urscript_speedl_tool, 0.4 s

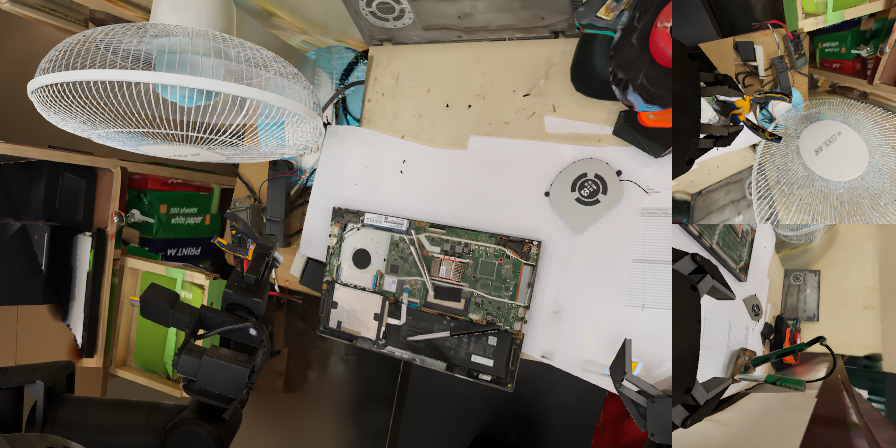R 61 750 -92, 2 29 96, 100 -2 -1, 107. L -482 743 -9, -11 73 67, 49 -55 68, 44. Camera 855, -44 90 4, 90 44 0

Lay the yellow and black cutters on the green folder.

speedl(in_tool([0.000, 0.000, 0.000, 0.00, 0.00, 0.00]), a=5) # right
rq_move(0) # right
speedl(in_tool([0.084, -0.115, -0.034, 0.18, 0.03, -0.26]), a=5) # left
rq_move(255) # left
